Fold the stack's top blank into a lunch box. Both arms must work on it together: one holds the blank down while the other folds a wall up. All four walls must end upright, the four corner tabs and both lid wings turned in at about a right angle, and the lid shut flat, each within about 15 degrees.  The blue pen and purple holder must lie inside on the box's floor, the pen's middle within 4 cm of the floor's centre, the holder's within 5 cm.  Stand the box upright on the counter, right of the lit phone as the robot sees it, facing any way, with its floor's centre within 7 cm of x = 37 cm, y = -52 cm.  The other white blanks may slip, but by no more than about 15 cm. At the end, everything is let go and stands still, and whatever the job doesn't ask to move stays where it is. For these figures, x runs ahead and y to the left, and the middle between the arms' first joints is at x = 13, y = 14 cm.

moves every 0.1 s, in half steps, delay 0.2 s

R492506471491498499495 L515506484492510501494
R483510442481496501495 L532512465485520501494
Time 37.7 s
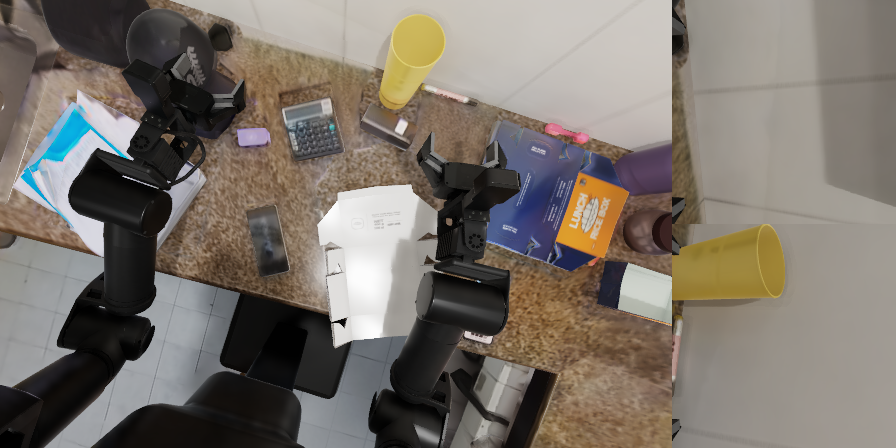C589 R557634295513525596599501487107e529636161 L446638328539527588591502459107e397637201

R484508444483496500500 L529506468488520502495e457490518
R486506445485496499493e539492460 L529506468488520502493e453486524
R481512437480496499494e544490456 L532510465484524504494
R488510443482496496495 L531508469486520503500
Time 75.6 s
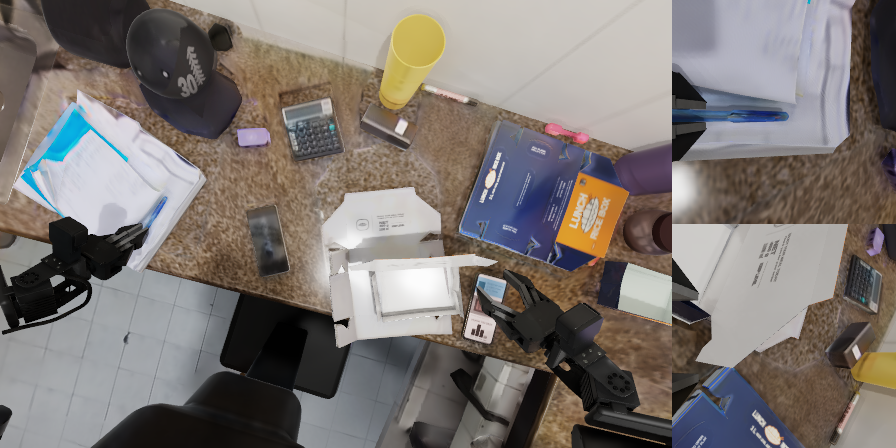C589 R576646223465573558587502550056e575579112 L386671248530581550585500448011e337549216

L496480499
hold
hold
hold
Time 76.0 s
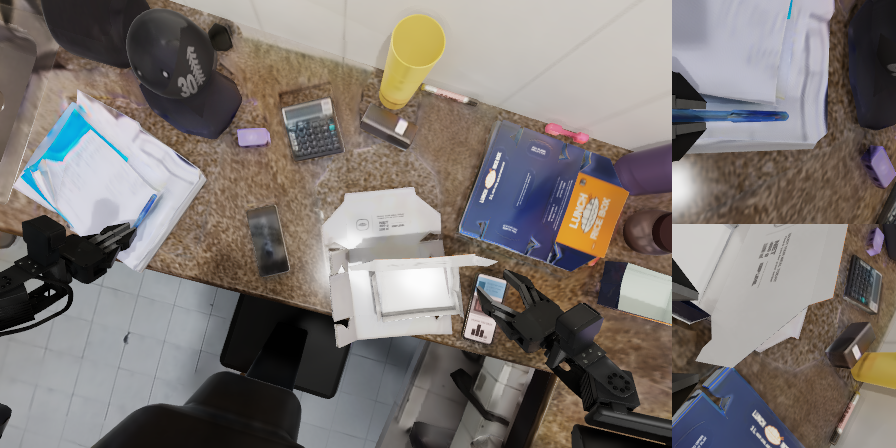C589 R576646223465573558587502550056e575579112 L386662249530581550585500448011e340539216

hold
L529488492499504498490
L557478486499506498490
L572472487501508497490
L573478484501508496490
L572482482499508498490
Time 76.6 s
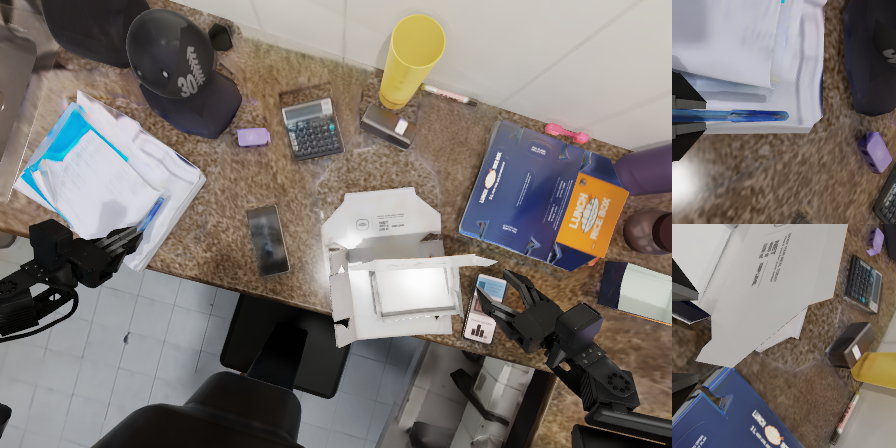C589 R576646223465573558587502550056e575579112 L393660246532581549584500446011e340539217

L573484479499506498490
L576488476500512494490
L574496471497518492490
L561500475498516494490
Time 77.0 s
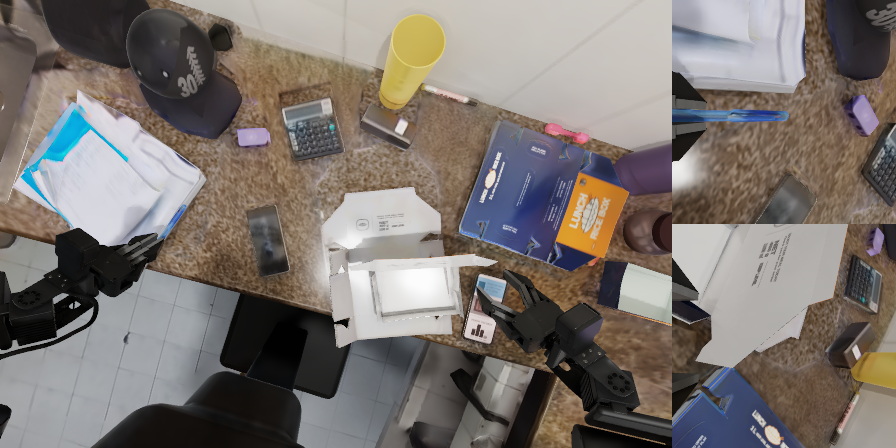C589 R576646223465573558587502550056e575579112 L406657242535581547581498441011e340541217

L563500475499514496490
L569500473499512496490
L574498471500512494490
L574498471500512494490
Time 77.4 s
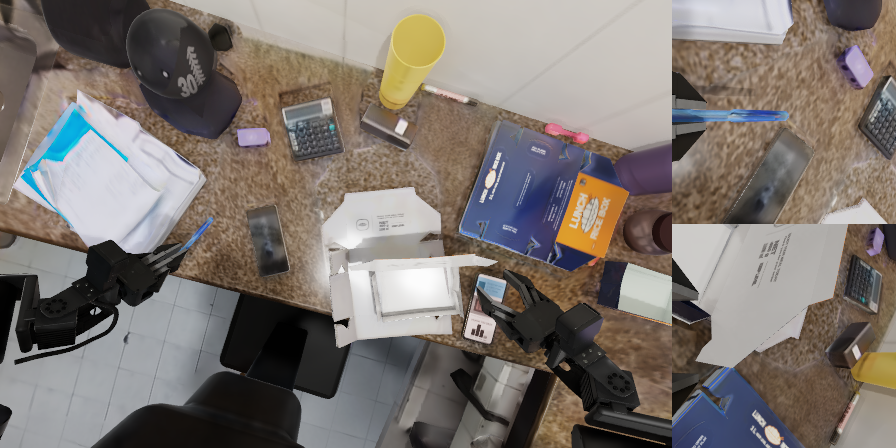C589 R576646223465573558587502550056e575579112 L419657237542581541574496433011e338549218

L574498469499514496490
L574496471498514494490
L576496474500512494490
L576496474500512494490
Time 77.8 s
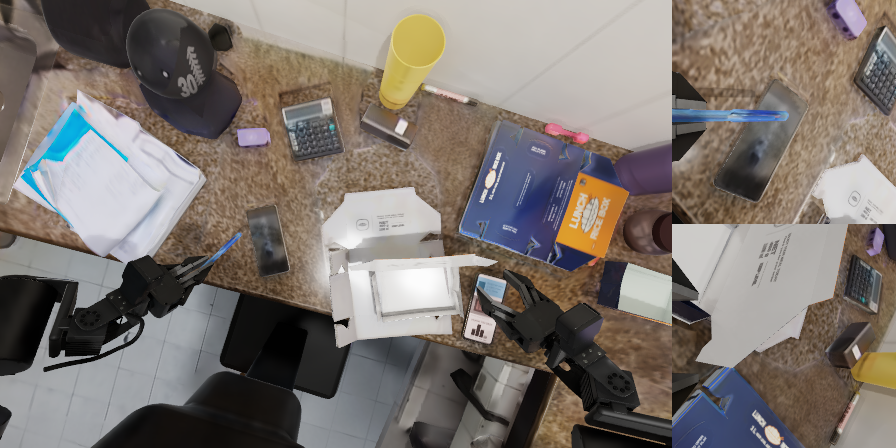C589 R576646223465573558587502550056e575579112 L432657230547581536568493427011e337563217

L580494473500512494490
L576494474500512494490
L578494474499512492490
L576496474500512494490
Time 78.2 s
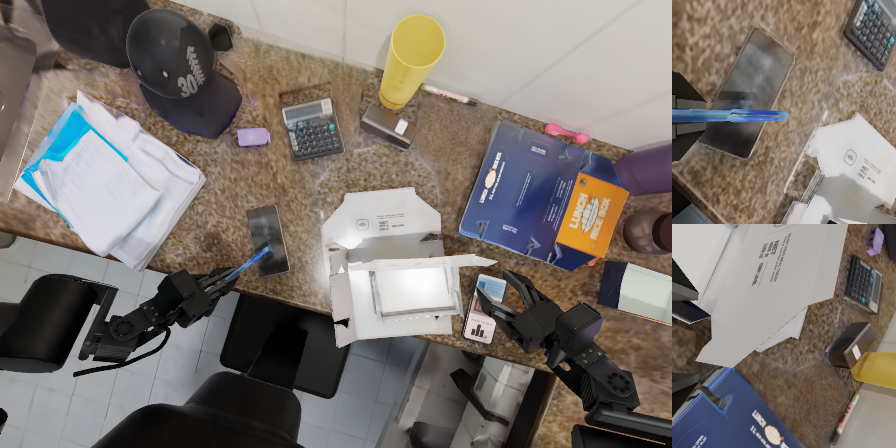C589 R576646223465573558587502550056e575579112 L446658224551580531561491421011e339582215

L576496474500512494490
L577496472500512494490
L574498471499512496490
L574498471498512494490
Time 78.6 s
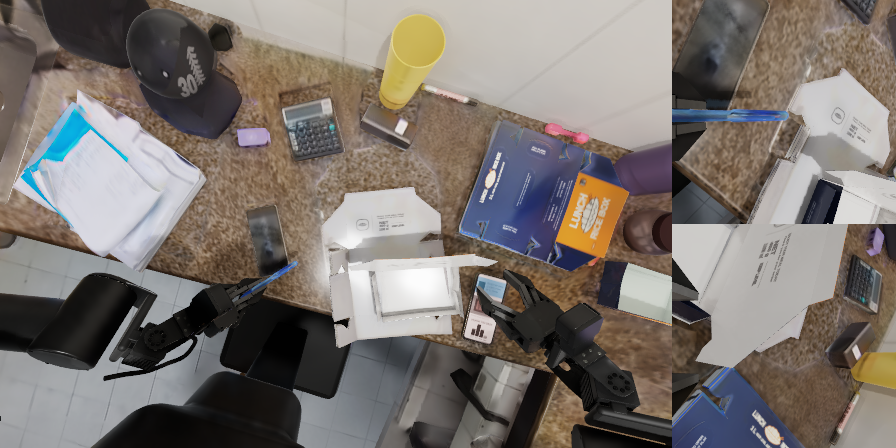C589 R576646223465573558587502550056e575579112 L460657218556578525553489416011e347602214

L575496472500512494490e572574493
L573498471499514496490e574568494
L575498472498516494490
L578498480500516494490
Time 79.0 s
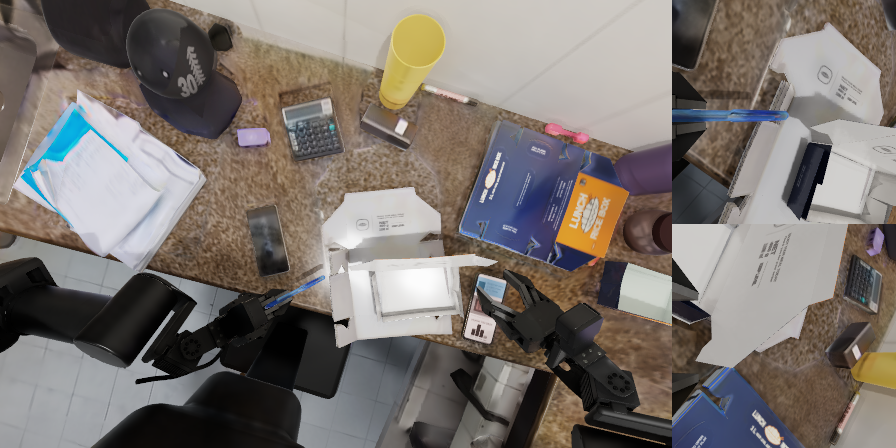C589 R576646223465573558587502550056e575579112 L472658213560578520546488412011e359616213

L575498479498516494490
L577496484498514494490
L578496491499512496490
L578496491499512496490
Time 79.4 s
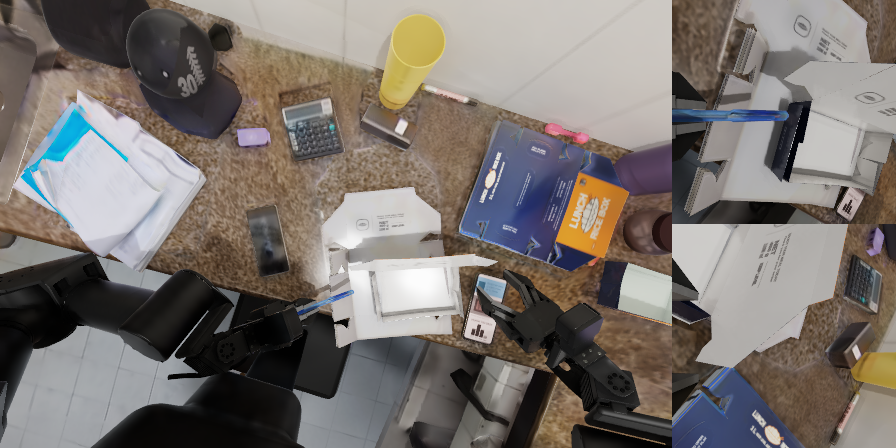C589 R576646223465573558587502550056e575579112 L489658207564576511535484408011e376626215

L578496497501512496490
L577496502501512496490
L577496508501512497490
L577496508499512498490
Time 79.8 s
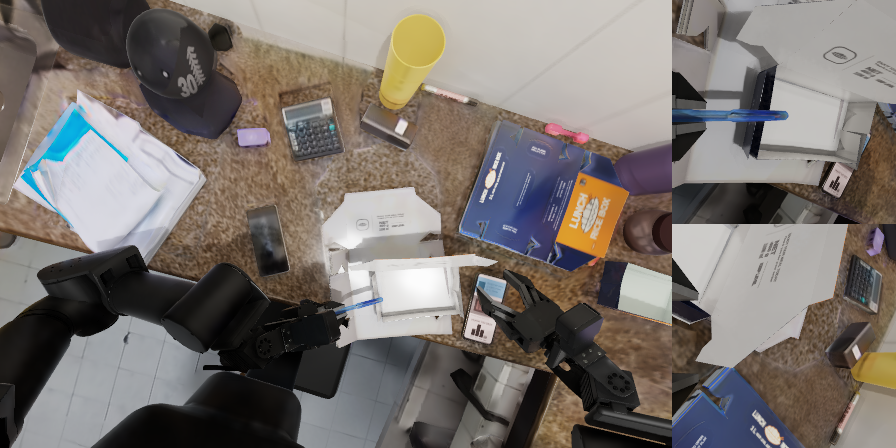C589 R576646223465573558587502550056e575579112 L503657205567574504526482405011e391630219

L577494508499514496490
L577494508501514496490
L576498509501514496490
L577498506501514496490
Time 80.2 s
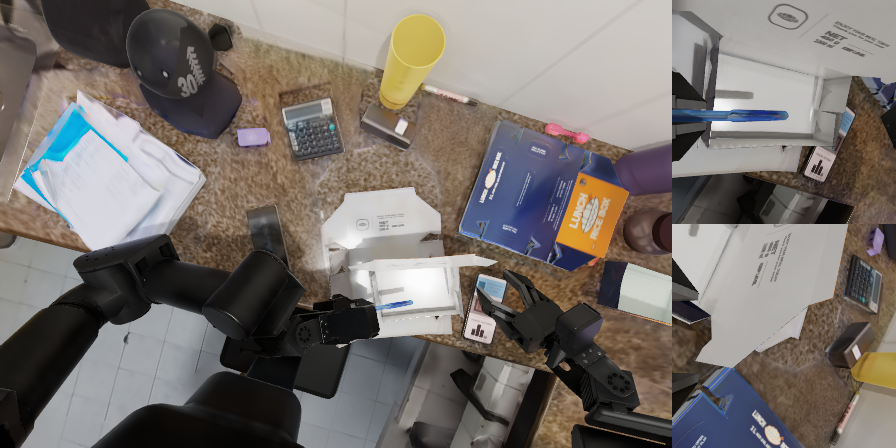C589 R576646223465573558587502550056e575579112 L519657206569573497517480404011e405630223

L560498508501510497490
L562500505
L568506505
L553504500e549478516
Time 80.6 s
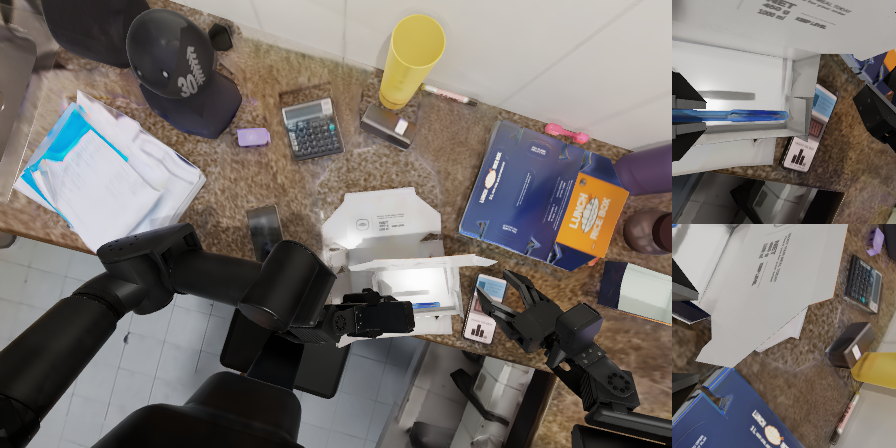C589 R576646223465573558587502550056e575579112 L532657207570571491509479403011e417627228

L528520496e521484518
L512542498
L508560493
L507566491
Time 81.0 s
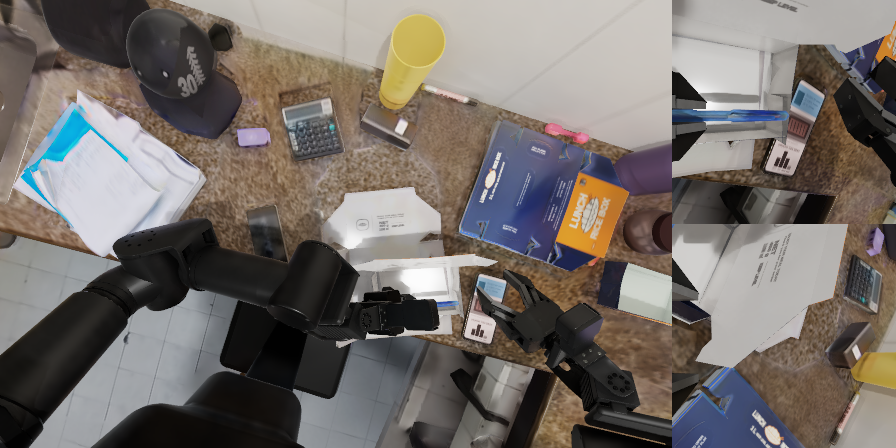C589 R576646223465573558587502550056e575579112 L541660207570570491508480402011e424624230

L504558488
L502544489
L502520493500500500514
L501508497500500500508
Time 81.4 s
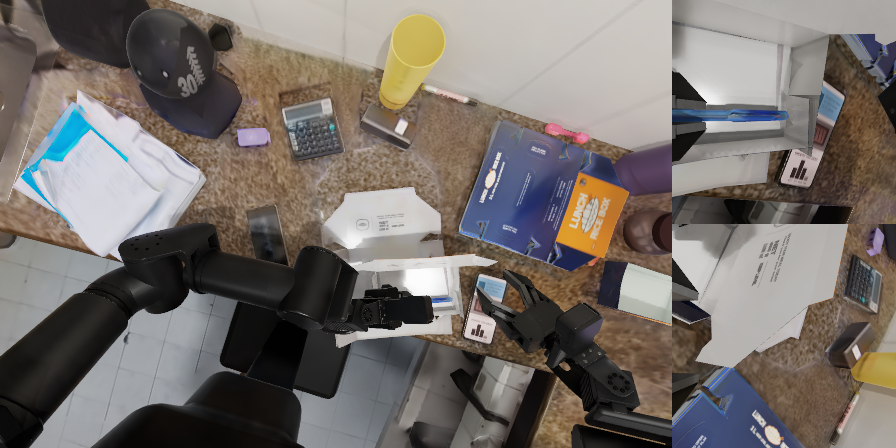C589 R576646223465573558587502550056e575579112 L542671206570571492508480402011e424625228

L502500499500500500506e503496508
hold
hold
hold
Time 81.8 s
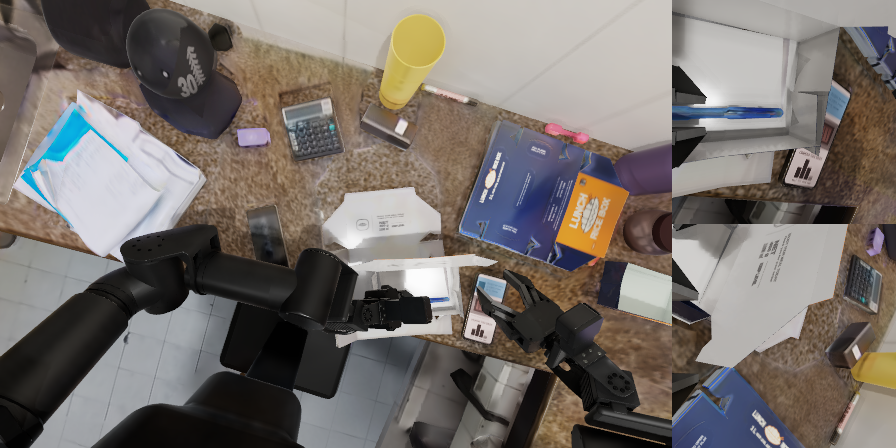C589 R576646223465573558587502550056e575579112 L543673205570571491508480402018e424625228

L492466507
L483432513
L479410518
L475412520
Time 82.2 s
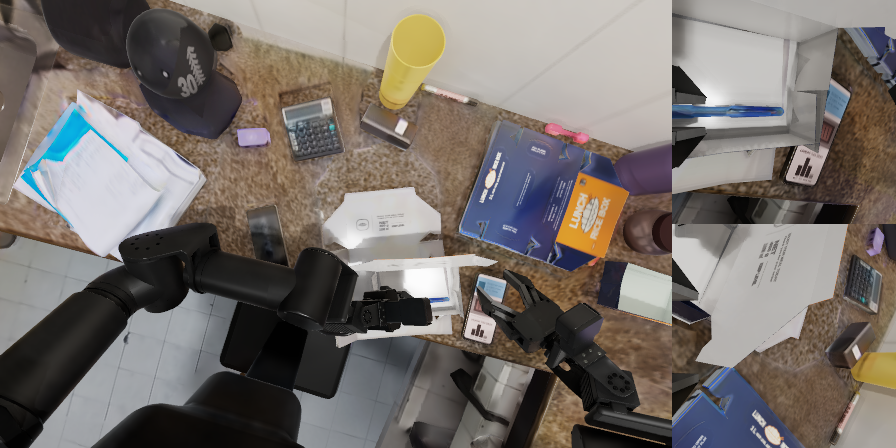C589 R576646223465573558587502550056e575579112 L541669205569572491508480402018e424625229

L485446512
L498478507
hold
hold
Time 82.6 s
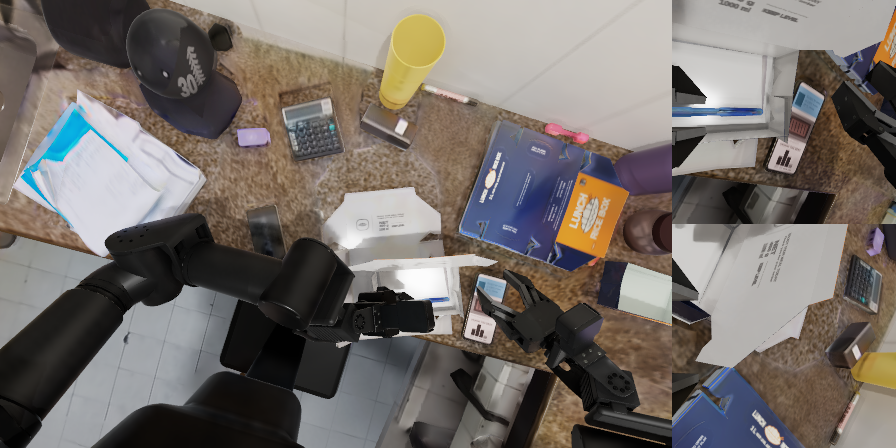C589 R576646223465573558587502550056e575579112 L538656208570571491508480402018e422623232

hold
L470502498
L439502497501502502500
L421506495503502503500
L454504498
L454504496
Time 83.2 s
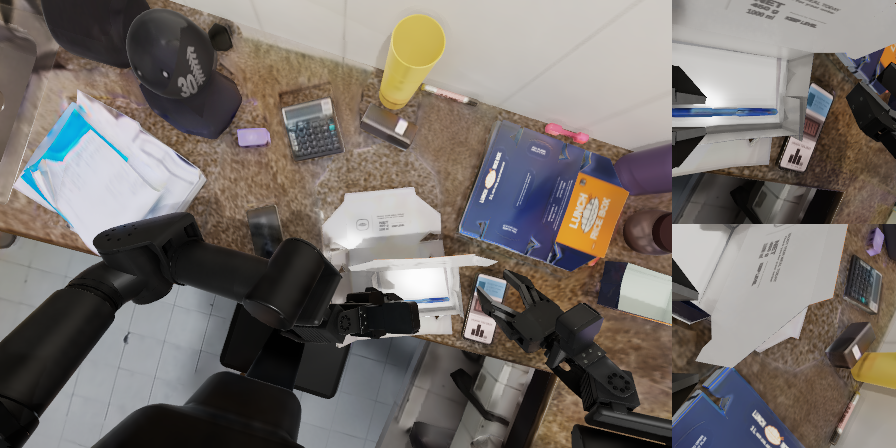C589 R576646223465573558587502550056e575579112 L530656207570571492508481402018e416624233

L438502495501502502500e446496509
L423506494e431494508
L454504498
L454506496503502503500
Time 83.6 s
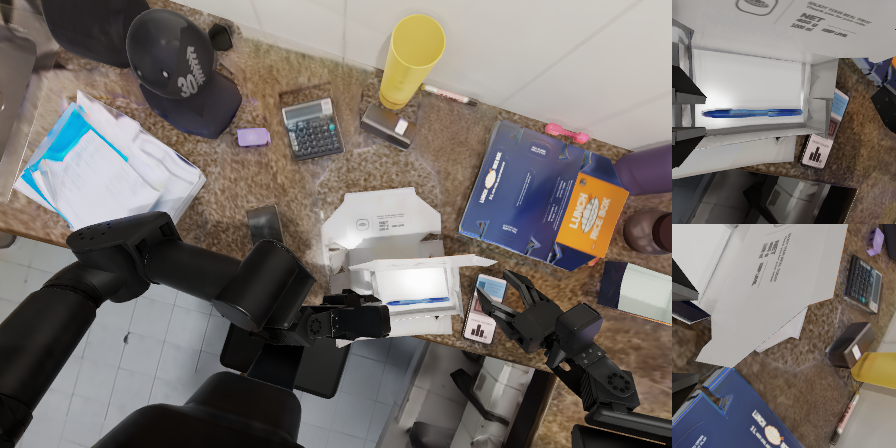C589 R576646223465573558587502550056e575579112 L519656207569572492507482402018e406624234

L440502492
L422506490
L450506493
L452506503501502502500
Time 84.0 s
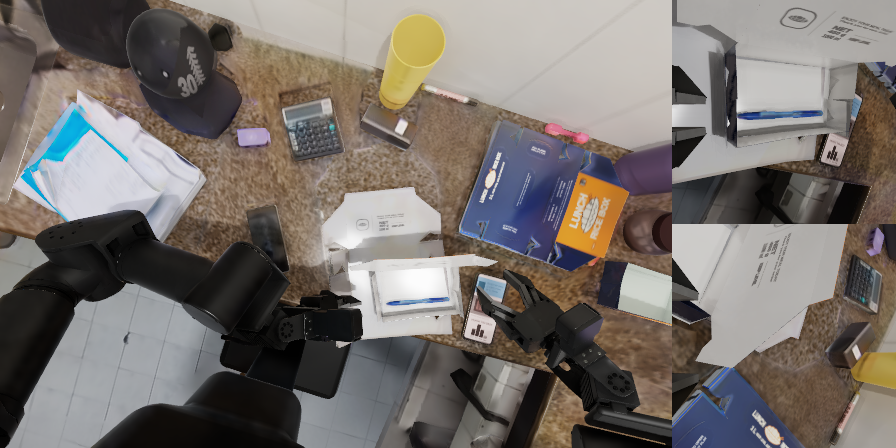C589 R576646223465573558587502550056e575579112 L508656206568573492506484401018e396623234

L440502511
L425506517503500503500
L433506531503500503500
L440504545503502503500
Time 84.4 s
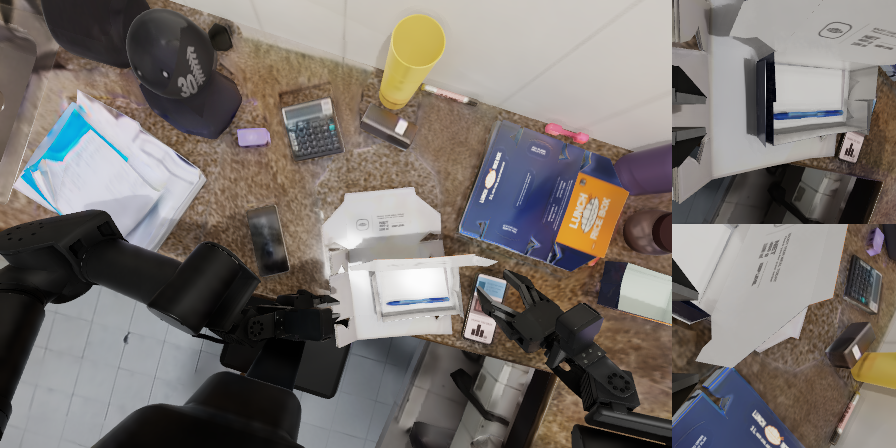C589 R576646223465573558587502550056e575579112 L497657207567574492505485401018e384619234

L445504559505500502500
L453502564505500502509e445460501
L459502568505500502509e454462502
L462502571505500502506
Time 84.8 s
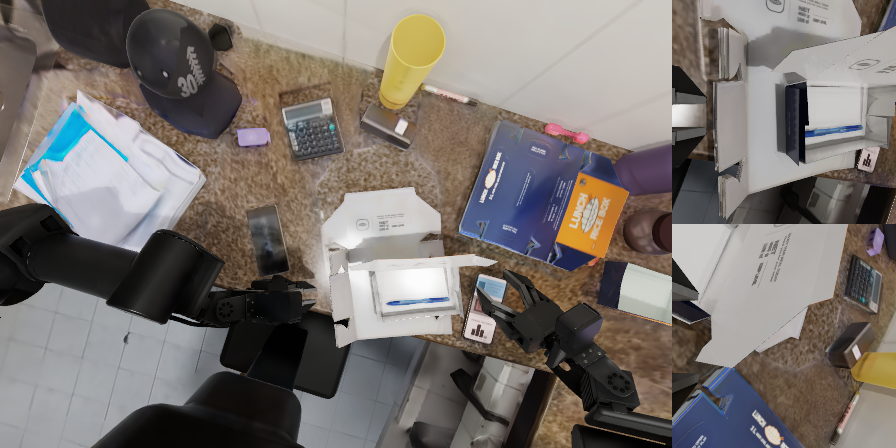C589 R576646223465573558587502550056e575579112 L485658215566575492503486401020e371611235

L476502545
L477500547504498501505
L471500555503502501505
L463504573
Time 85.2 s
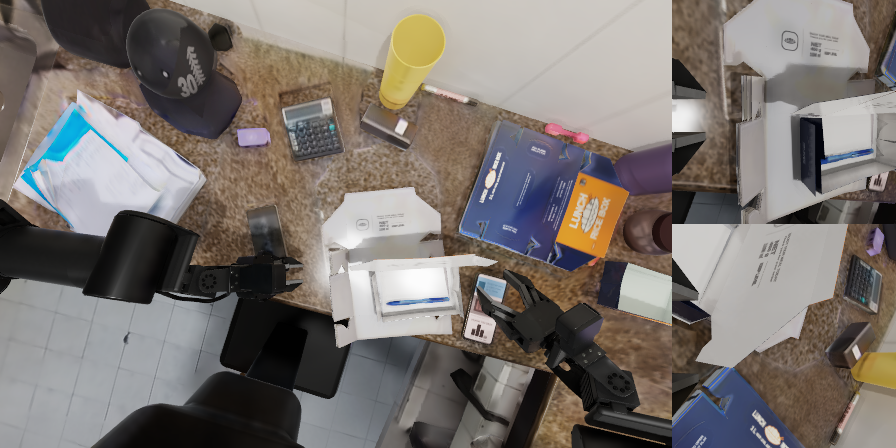C589 R576646223465573558587502550056e575579112 L478659225565576493503489401027e363604235

L478500551
L477502547504498501505
L473500555503500501505
L462504571503500503500
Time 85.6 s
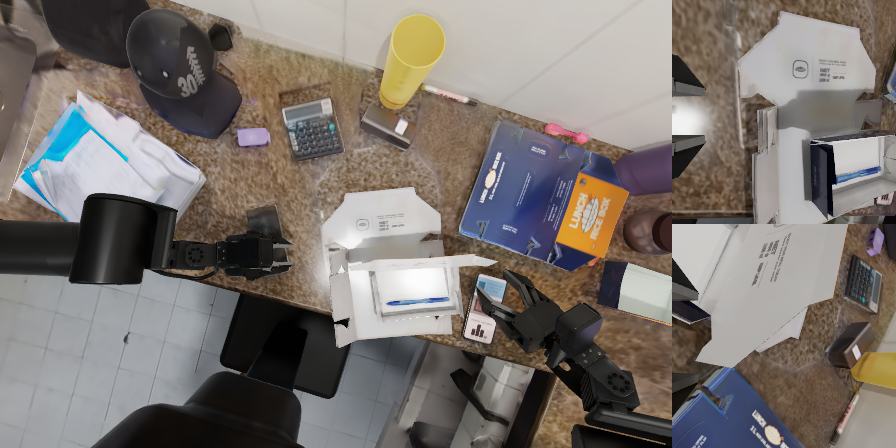C589 R576646223465573558587502550056e575579112 L473659235564576493502490401032e358598236

L479500548
L477502547504500501505
L472502553
L462504569503500503500
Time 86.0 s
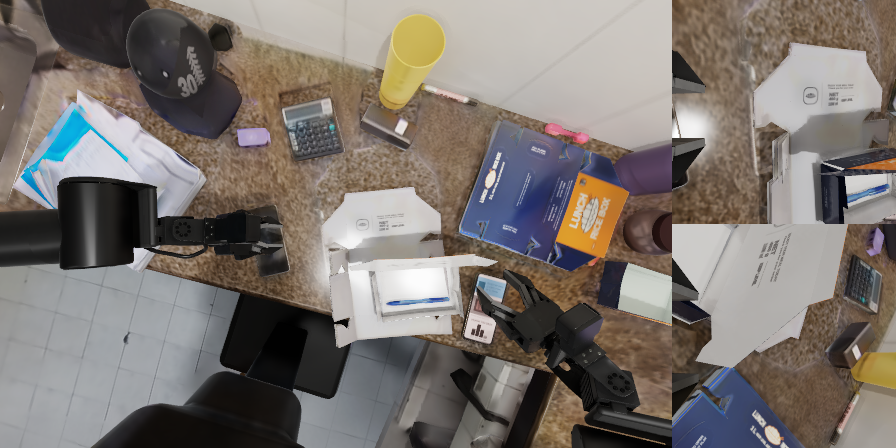C589 R576646223465573558587502550056e575579112 L468660245563577494501491400036e355593235

L475502543
L478502544
L471502553503500501500
L462504569505500502500
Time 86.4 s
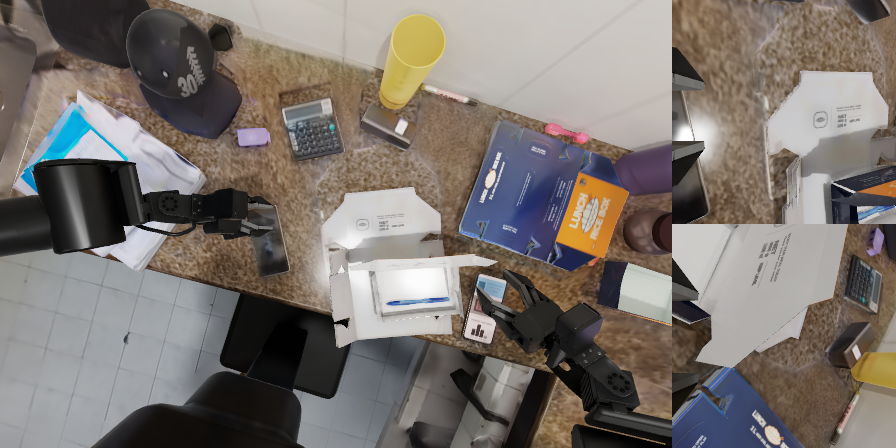C589 R576646223465573558587502550056e575579112 L462660255563578494500493400040e353590235

L477502542
L477504542503500501509
L472504553501502502509
L462504569503500503506
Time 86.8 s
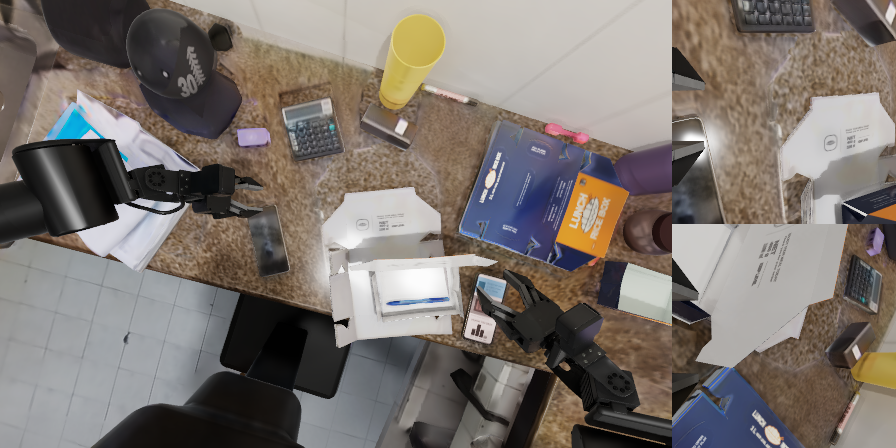C589 R576646223465573558587502550056e575579112 L457661265562578495499495400041e352588235

L477500542
L477502541503500501505
L472502553503502501505
L463504569
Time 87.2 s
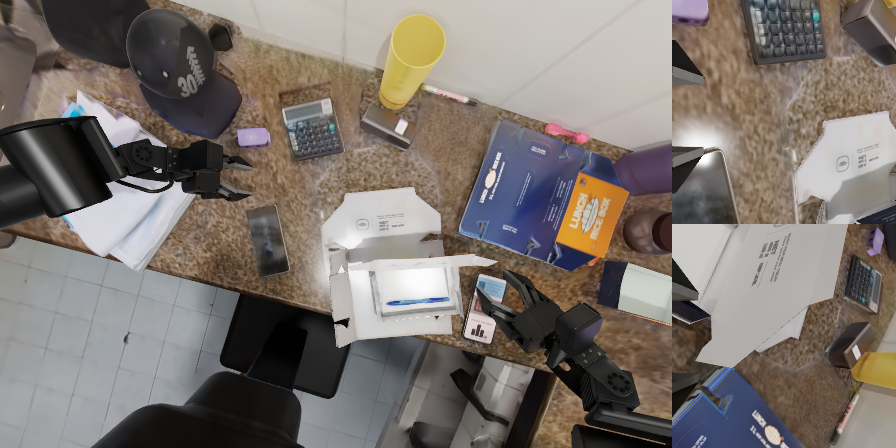C589 R576646223465573558587502550056e575579112 L451661275561579496499496400049e351586235

L481502541e504510501
L479502542503500501500e507512502
L474504550
L468504563503500501500
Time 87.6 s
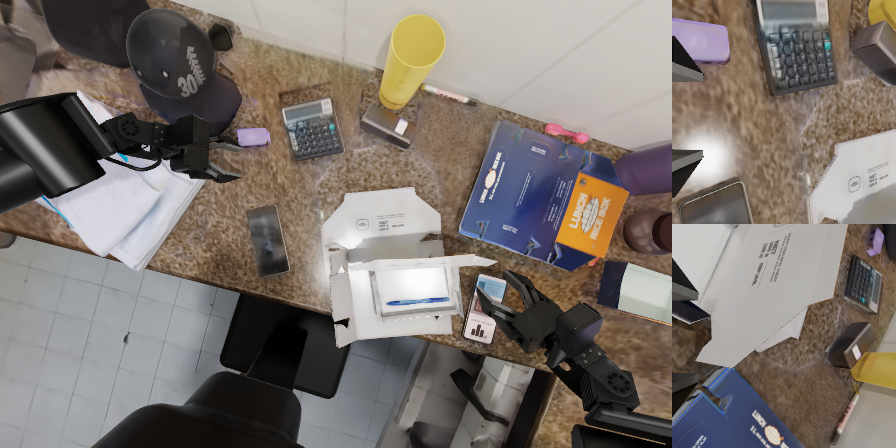C589 R576646223465573558587502550056e575579112 L446662286560580497498498400053e352587236

L482500543
L487498535502500499509
L486500533502502499509
L485500533503502501506
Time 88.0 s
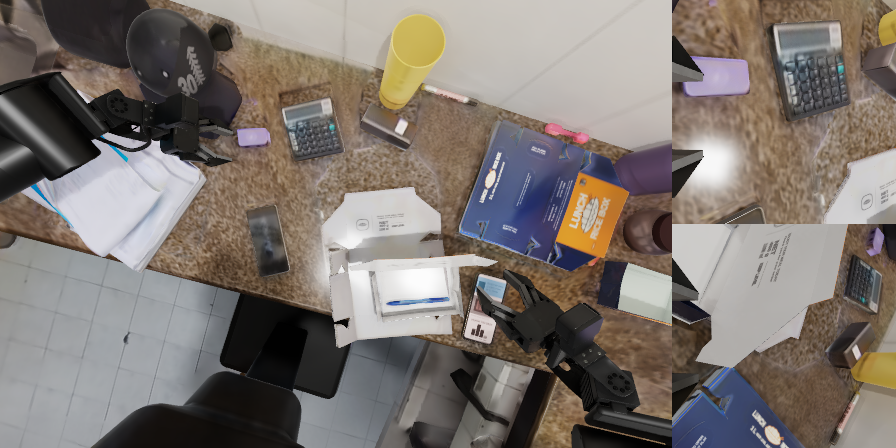C589 R576646223465573558587502550056e575579112 L440663295559581497497498400054e354588237

L490500525
L492500520
L493502515
L495500515
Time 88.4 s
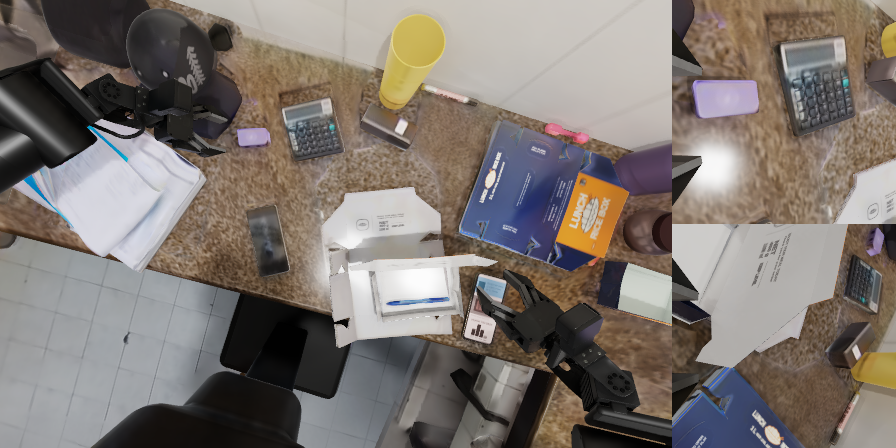C589 R576646223465573558587502550056e575579112 L437663300559581497496499400062e355588239

L496500512
L496500512
L494502513
L496502508
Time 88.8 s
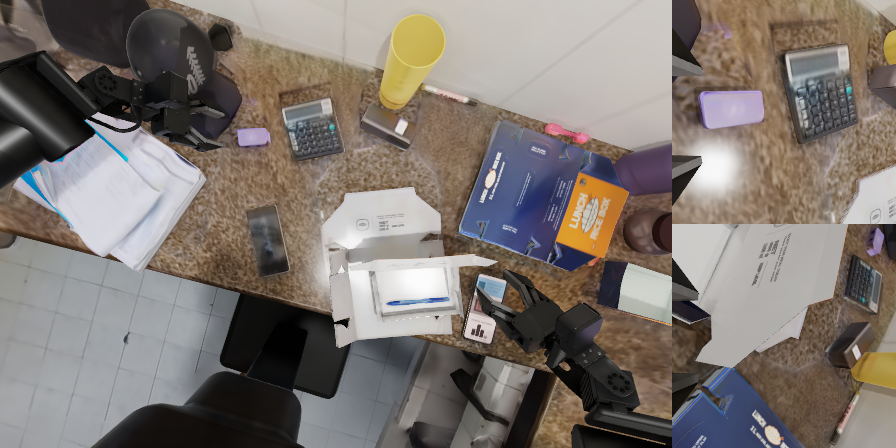C589 R576646223465573558587502550056e575579112 L436663303559581497497499400062e356589239

L501500502
hold
hold
L525520497500494500500
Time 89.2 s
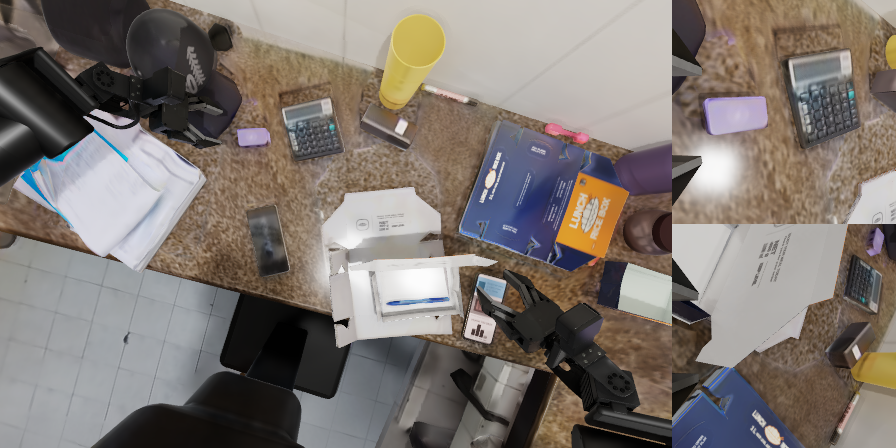C589 R576646223465573558587502550056e575579112 L435663305559581498497499400062e357589240

L545538496500488500500
L560550489500488500494
L560552489498488501494
L541548489497494499500
L521546492
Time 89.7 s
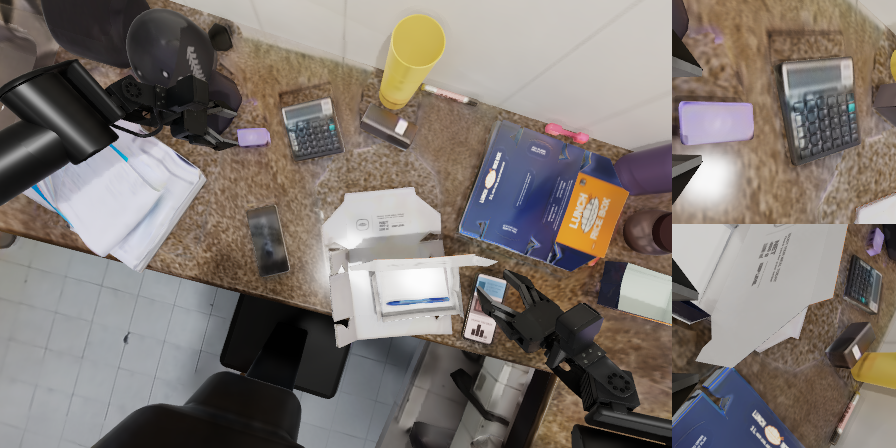C589 R576646223465573558587502550056e575579112 L443670305558581504505501400059e361593241

L503534497
L502520495
L502508499500500500472
L502504499500500500472
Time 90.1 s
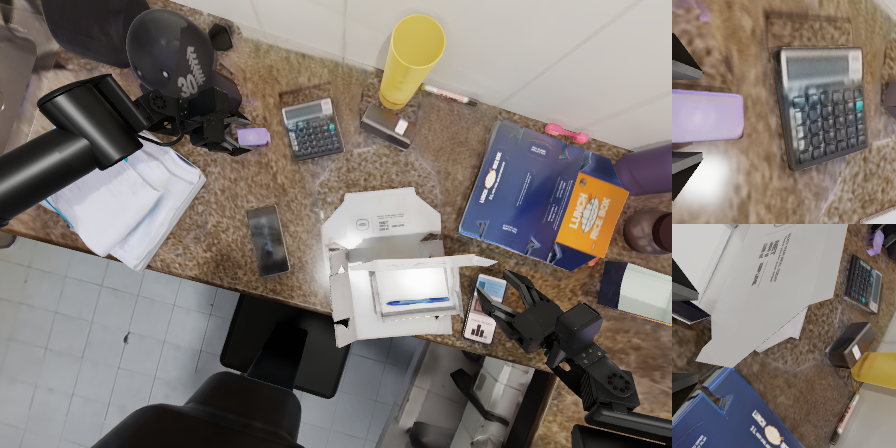C589 R576646223465573558587502550056e575579112 L447677304559581504507500400056e364597242

L501502497500500500481
L499502498500500500488
L499502498500500500488
L499502498500500500488
